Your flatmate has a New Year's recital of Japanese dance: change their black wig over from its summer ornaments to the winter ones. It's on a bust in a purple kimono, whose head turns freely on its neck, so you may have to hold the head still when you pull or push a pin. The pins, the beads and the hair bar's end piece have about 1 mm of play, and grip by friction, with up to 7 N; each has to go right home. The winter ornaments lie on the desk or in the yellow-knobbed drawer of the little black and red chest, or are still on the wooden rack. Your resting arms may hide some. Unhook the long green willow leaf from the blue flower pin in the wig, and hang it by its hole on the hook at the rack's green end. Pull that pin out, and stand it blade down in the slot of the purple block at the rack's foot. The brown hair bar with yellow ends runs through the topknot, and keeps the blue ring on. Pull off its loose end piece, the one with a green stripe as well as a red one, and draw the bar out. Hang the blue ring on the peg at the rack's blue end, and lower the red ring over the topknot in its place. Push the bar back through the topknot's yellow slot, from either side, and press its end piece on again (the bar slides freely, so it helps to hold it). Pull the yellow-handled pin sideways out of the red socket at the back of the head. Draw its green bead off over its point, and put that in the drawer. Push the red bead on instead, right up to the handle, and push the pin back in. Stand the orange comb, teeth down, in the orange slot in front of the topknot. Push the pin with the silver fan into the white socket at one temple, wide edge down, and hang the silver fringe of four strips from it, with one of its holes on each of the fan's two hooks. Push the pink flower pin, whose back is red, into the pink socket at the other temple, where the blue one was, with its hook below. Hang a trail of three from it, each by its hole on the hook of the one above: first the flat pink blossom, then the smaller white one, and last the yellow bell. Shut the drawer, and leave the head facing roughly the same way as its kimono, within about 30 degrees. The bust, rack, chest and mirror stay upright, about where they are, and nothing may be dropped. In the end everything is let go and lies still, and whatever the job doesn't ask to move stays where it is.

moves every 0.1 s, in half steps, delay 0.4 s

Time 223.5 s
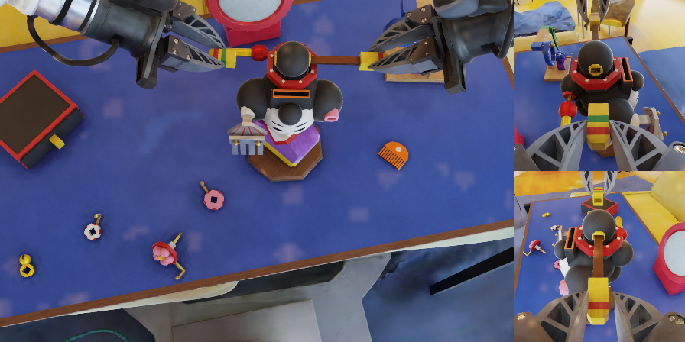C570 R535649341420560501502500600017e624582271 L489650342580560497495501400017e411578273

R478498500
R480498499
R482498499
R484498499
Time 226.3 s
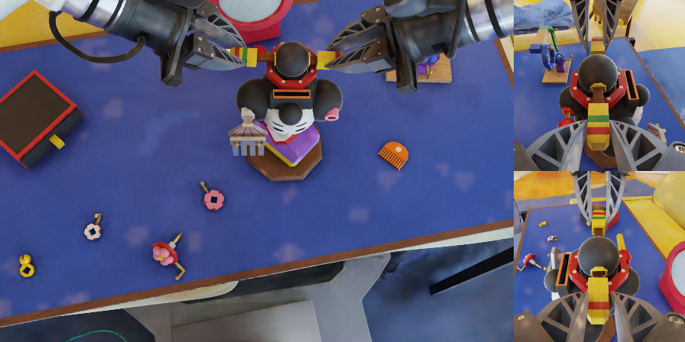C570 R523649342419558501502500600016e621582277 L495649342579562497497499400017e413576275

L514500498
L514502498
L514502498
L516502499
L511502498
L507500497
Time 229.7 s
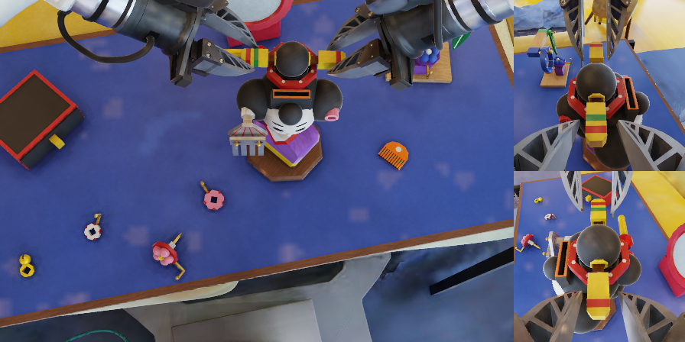C570 R524651342433574501503501600029e618578280 L497648342579562497497499400032e413576275

R500498500502500490500 L488490500
R498500498500500490500 L488490502
R496498499499498492500 L489492502
R498500500499498492500 L492492501
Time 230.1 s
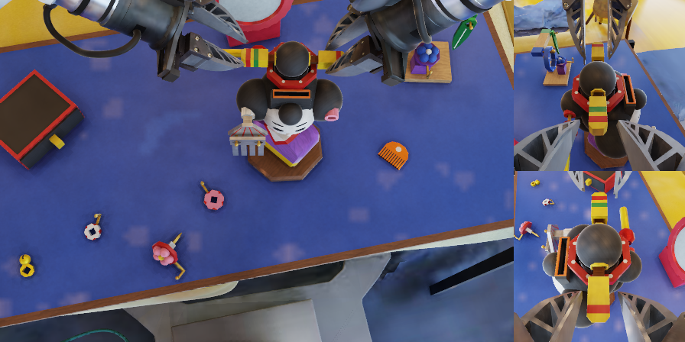C570 R523650342440580501502500600029e616575283 L495646342579562497497499400032e412575274

R500500502501500480500 L496494499
R500500500501500470500 L498498500
R494496499501498482471e476488520
R498498500501498496471e495504507
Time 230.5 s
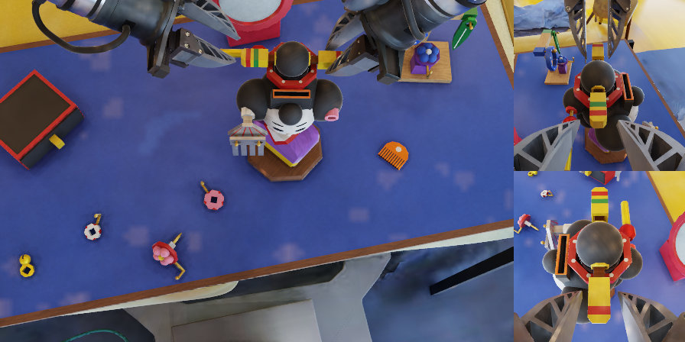C570 R523650342446584500502501600029e614572285 L492644342579562497497499400032e411574273

R500502500500500500484
R500502500500500500484
R500500500500500500484
hold
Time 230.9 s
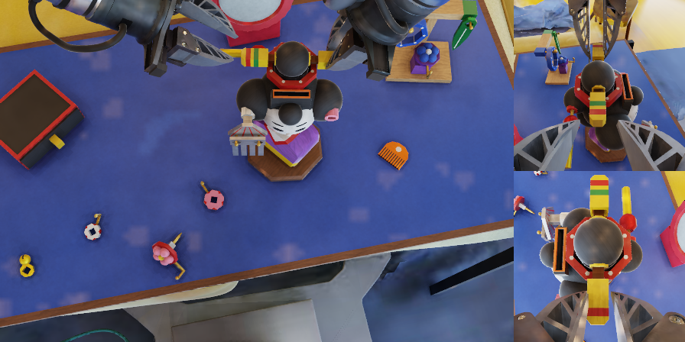C570 R523650342458591501502500600016e610569288 L492644343579562497497499400032e411574273

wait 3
R503500492500514500490
R507500485500530500490
R505500481500536500490
R503500480500534500490
R501500480500534500490
R501500480500534500490
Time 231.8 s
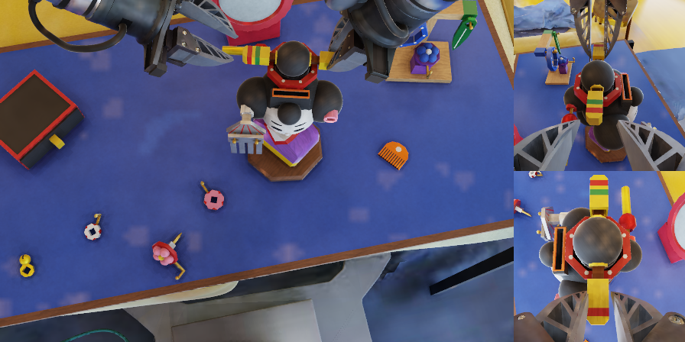C570 R524650341459591504510500599016e611571287 L492644343579562497497499400032e411574273

R499500482500526500490e508494487
R498500486500518500490e504482490
R502500490500518498490
R502500490500518498490
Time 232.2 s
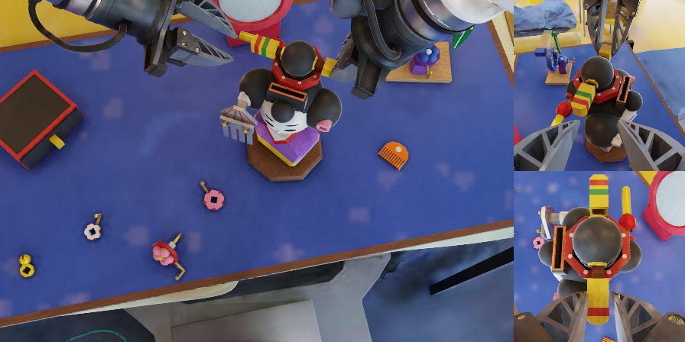C570 R525650338461591515537501593016e616574282 L492644342579562497497499400032e411574273

R500500488500522500490
R500500488500526500490
R500500488502522498490e496472497
R500500488502522498490e492466499
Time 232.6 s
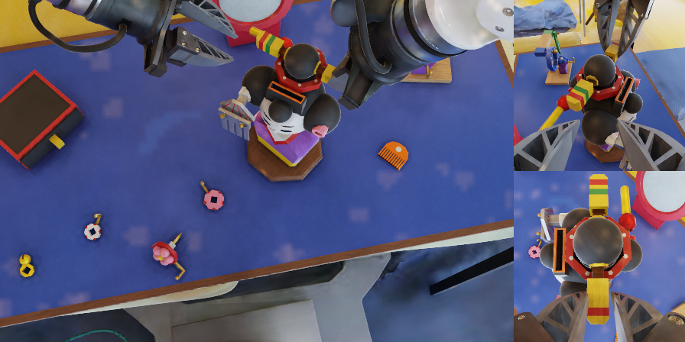C570 R525650335464591521551501586016e618573280 L492644342579562497497499400032e411574273

R500500488500524498490
R498500489500522498490
R499500494500510500490
hold
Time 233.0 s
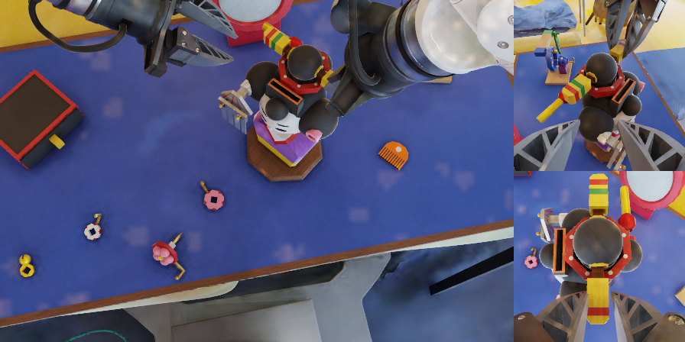C570 R524650332468591527566501575016e617571279 L492644342579562497497499400032e411574273

hold
hold
hold
R502500500500500500517 L480514485498488498500
